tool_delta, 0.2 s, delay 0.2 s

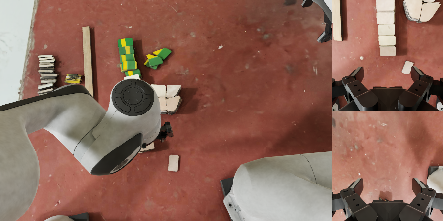R 324 609 401, 1 100 -2, 23 -2 -97, 85. L -57 821 180, -1 100 -1, 98 1 21, 85. Camera 966, 0 95 31, 100 0 0

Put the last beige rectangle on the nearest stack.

R500500500500500500500 L500499497499501500500
